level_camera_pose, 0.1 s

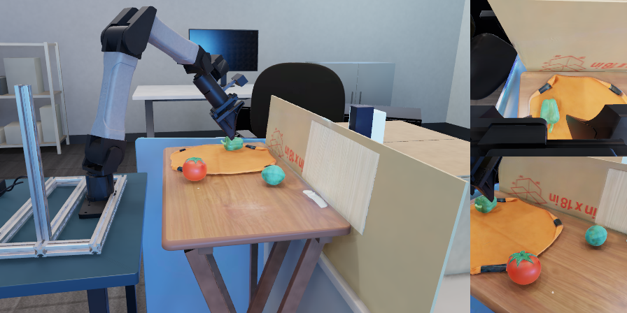R -19 264 1171, 61 78 10, 19 -2 -98, 74. Camera 317, 0 28 96, 100 -1 0
R495566543561578510519498402074

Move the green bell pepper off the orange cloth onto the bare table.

R498572543559580513523498403074
